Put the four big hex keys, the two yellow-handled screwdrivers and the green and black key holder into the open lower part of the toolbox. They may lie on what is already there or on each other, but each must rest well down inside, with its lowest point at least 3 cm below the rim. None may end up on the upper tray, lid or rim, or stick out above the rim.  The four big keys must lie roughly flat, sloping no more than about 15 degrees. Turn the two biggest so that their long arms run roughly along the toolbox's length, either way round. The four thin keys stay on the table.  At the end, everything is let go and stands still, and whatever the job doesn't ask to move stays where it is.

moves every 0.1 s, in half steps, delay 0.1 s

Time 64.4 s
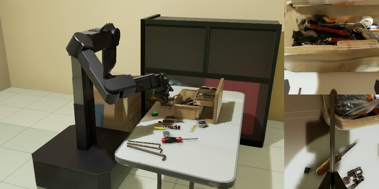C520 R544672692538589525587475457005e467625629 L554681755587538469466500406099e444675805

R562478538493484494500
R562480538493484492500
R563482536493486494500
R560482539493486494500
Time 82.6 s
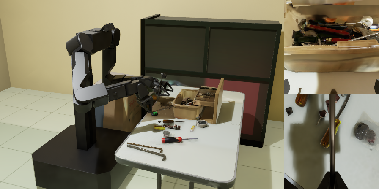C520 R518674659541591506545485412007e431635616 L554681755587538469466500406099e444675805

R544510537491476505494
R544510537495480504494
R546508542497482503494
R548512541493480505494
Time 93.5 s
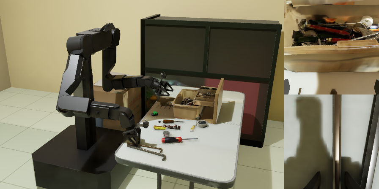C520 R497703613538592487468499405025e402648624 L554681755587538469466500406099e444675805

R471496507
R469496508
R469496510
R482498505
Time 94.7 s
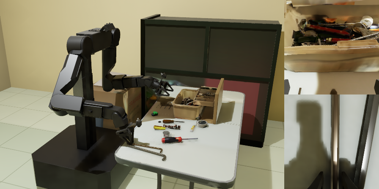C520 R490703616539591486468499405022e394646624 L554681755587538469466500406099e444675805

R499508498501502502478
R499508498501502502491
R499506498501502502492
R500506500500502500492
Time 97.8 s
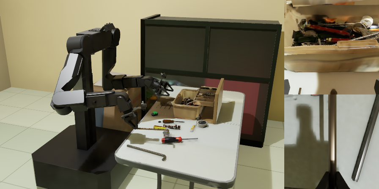C520 R499682623542589486486491401009e401641619 L554681755587538469466500406099e444675805

R542494565497474497492e543502496
R545492566493470498492
R541492555495476498492
R545494566497476497492
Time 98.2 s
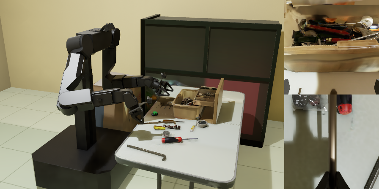C520 R507679632547588489502486401009e409641618 L554681755587538469466500406099e444675805

R546496568493472498492
R542496565497474499492e552502501
R542496559496476500492e555498502
R544498558492474501492
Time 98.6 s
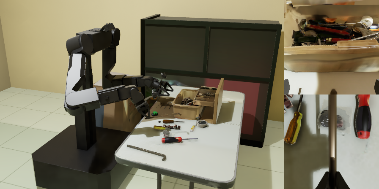C520 R515676643550586493520481404009e418642618 L554681755587538469466500406099e444675805

R540502553494478500492
R543506556496478501492
R544510552493476503492
R544510543494482502492
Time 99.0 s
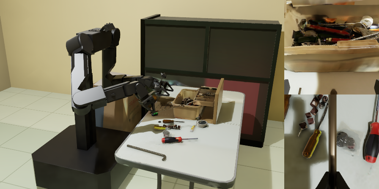C520 R523671654554584498537474411009e427641619 L554681755587538469466500406099e444675805

R546514542494482502492
R546518542491478505492e565488511
R546518542493482505492e565486511
R549514543493482503492
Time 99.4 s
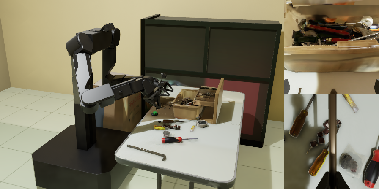C520 R532669664556583502550468420009e438639621 L554681755587538469466500406099e444675805

R547520548491480505492
R549520548491482505492
R552516546493482503492
R552518546491480504492
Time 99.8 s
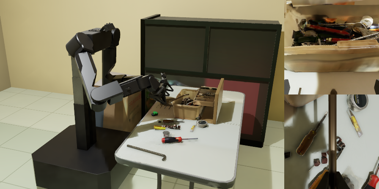C520 R540667674557582507562463431009e450637624 L554681755587538469466500406099e444675805

R552520544491482505492
R553520548491482504492
R555522547491482504492
R552524546491484505492
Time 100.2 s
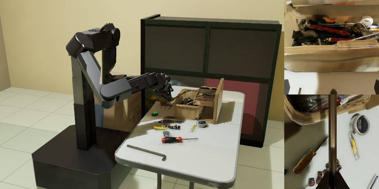C520 R549666684557581512572458445009e461633630 L554681755587538469466500406099e444675805

R554522546491486505492
R555524547491484504492
R552526546491486504492
R550528547491486505492
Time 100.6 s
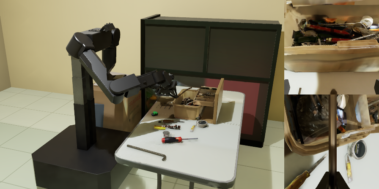C520 R558666695557581516578454458009e472629637 L554681755587538469466500406099e444675805

R552528546490484506492
R553526542490488506492
R555526543491488504492
R554528546491486504492
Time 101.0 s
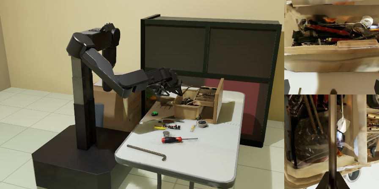C520 R568666706556580520582450471009e483623646 L554681755587538469466500406099e444675805

R549530539489488504492
R547544533489490504492
R548562529490492506492
R530560510490500508492
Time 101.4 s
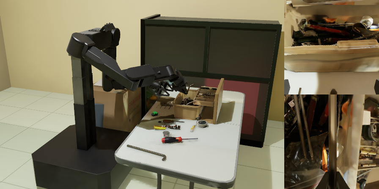C520 R577669717554580524584448484009e491618657 L554681755587538469466500406099e444675805

R519564495492506507492
R516574487496506506492
R515588483494508507492
R508588493495506508492
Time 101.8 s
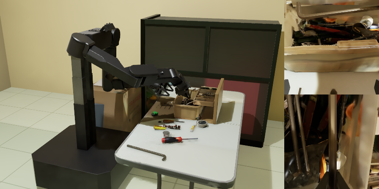C520 R581678717555580523584447485009e494616664 L554681755587538469466500406099e444675805

R500572496497504508492
R496562491495506508492
R495548487497506508492
R496540489496504506492
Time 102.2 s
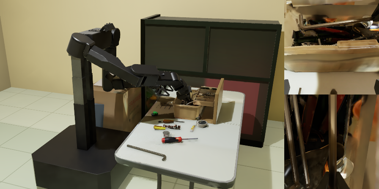C520 R583684717554581523584448485009e496617669 L554681755587538469466500406099e444675805

R493534494496504506514
R492532497496504506510
R491530499498504505508
R492530495496504506500
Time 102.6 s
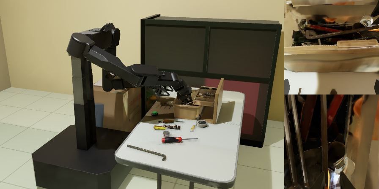C520 R583684717554581523584448485018e496617670 L554681755587538469466500406099e444675805

R489532494496504506500
R492528495498502505500
R489500498
R490468495
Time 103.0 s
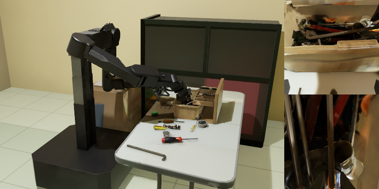C520 R582688716552583519585450484018e495618670 L554681755587538469466500406099e444675805

R486434503
R488408507504496494500
R484394502505494492500
R482382503505492492500
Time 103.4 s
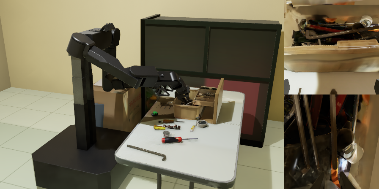C520 R577680714549586517587454483018e493618662 L554681755587538469466500406099e444675805

R475382484505492490507
R468390472505494490507
R476426482505494490505
R494454500503494490500
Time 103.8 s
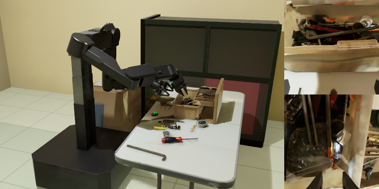C520 R572666707550585518586453482024e490617653 L554681755587538469466500406099e444675805

R497472514502494493500
R498472518502494493500
R498472518502492493500
R498474516502494495500
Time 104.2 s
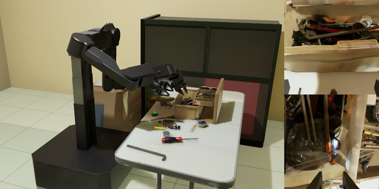C520 R571665708550584519586452483024e489616650 L554681755587538469466500406099e444675805

R501478508500496496500
R503482503
R503488501
R501496502
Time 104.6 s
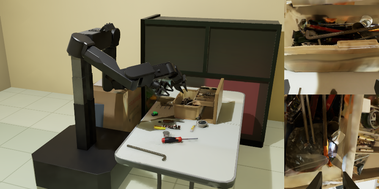C520 R571662709552583520585450484024e489616650 L554681755587538469466500406099e444675805

hold
hold
R498502494504504500500e493508494
R497508480514516499500e478530483
R489520450528532500500e454558464
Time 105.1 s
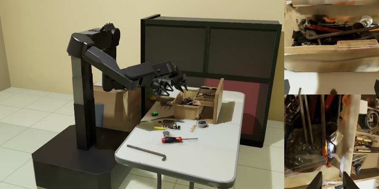C520 R573659709555581521583449479024e486619648 L554681755587538469466500406099e444675805

R474546409536548505500e423588446
R460562370542562509500e394604438
R443562337546574508500e370608437
R420562304544584509500e348602439
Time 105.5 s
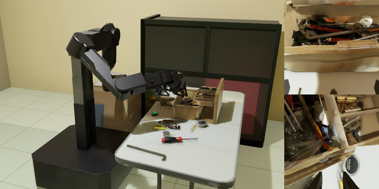C520 R568666686562576519564464433024e469634639 L554681755587538469466500406099e444675805

R387566280541588512500e329590442
R358562267536592514500e319570448
R334548271528590513500e318546457
R318530292521582511500e323524464
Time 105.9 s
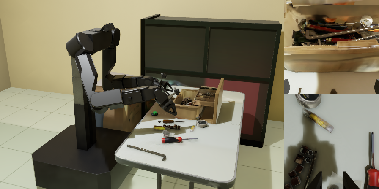C520 R543678639561579497507491401024e437647629 L554681755587538469466500406099e444675805

R316514318515574511500e337506471
R328498350510562509500e358490478
R355486387507548506500e385482485
R390484420504536505500e416482488
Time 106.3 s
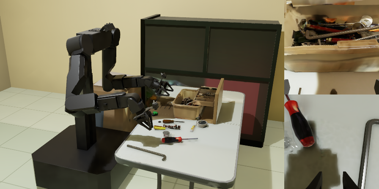C520 R509678607550584478461499408024e410648624 L554681755587538469466500406099e444675805

R433490460503520503500e450486494
R470498488501506502500e478494498
R487506501
R492510501
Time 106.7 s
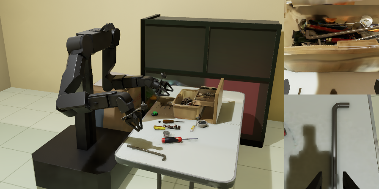C520 R502675601548584475453500412024e402647623 L554681755587538469466500406099e444675805

R489510500
R491510499
R491510499
R491508499
R494506500
R497504499
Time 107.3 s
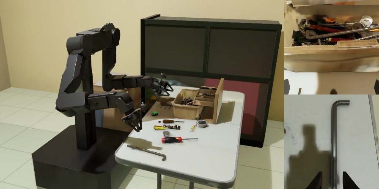C520 R501677602547585475453500412024e402647623 L554681755587538469466500406099e444675805

hold
hold
R493522503501500502505
R485544506501500504505
R478564511502500506507
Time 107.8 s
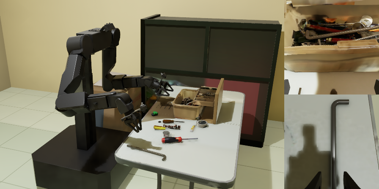C520 R500678602547584474453500412028e400647623 L554681755587538469466500406099e444675805

R477572513505500507505
R478576511505502507507
R478584509507504508505
R479588506506504510500
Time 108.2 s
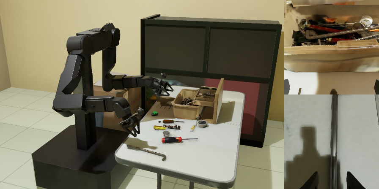C520 R497686604548584475455499411035e397648625 L554681755587538469466500406099e444675805

R484588504505504509500
R489582504505504509500
R486578503505504509500
R488566502505504507500
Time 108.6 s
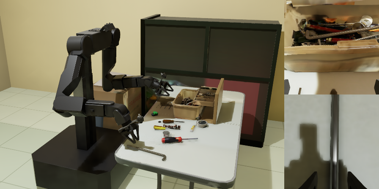C520 R497695604548584475455499411035e397651627 L554681755587538469466500406099e444675805

R486560501505504509500
R488550502505504509500
R489544504505504507500
R491538505504504505500
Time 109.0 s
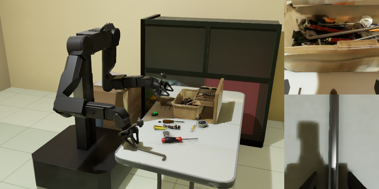C520 R496699604547585475454499411035e397651628 L554681755587538469466500406099e444675805

R491536504505504507500
R489536504505502507464
R490534502505502507464
R491534504505504507478
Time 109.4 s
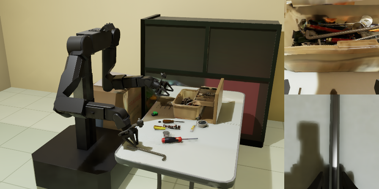C520 R496700604546585475454499411002e398652629 L554681755587538469466500406099e444675805

R493524503
R496522506
R496522506
R496522506
R496510506
R496498506
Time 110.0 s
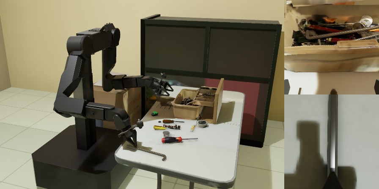C520 R496700603546585475454499411000e398652629 L554681755587538469466500406099e444675805

R496472506
R498448507
R507418506
R511394502495494493500
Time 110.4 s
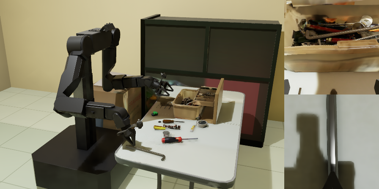C520 R493697605540589478451500413000e397651628 L554681755587538469466500406099e444675805

R518414495494494490500
R519446499494496490500
R516468502497498493500
R517470506497496493500
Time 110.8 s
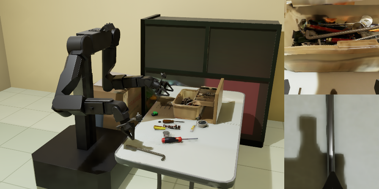C520 R493690604540588477452499412000e396649626 L554681755587538469466500406099e444675805

R517470506497496493500
R517470506497496493500
R514476503498496494500
R508484499
